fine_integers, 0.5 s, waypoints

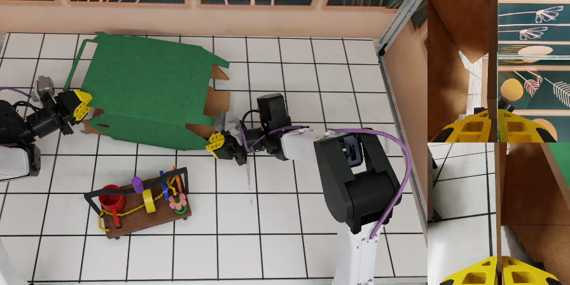R 392 -46 35, 5 91 -40, 99 -9 -8, 2. L 472 242 125, 58 -82 0, 1 0 100, 3. Camera 1 -4 859, 44 -5 -90, -3 -100 5
39178,-4642,3520,-16061,-13934,-9662,240,47222,24245,12464,15189,4878,4785,261

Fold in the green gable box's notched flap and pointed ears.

39016,-5280,3703,-15985,-13888,-9612,1293,47163,24221,12447,15199,4853,4747,0
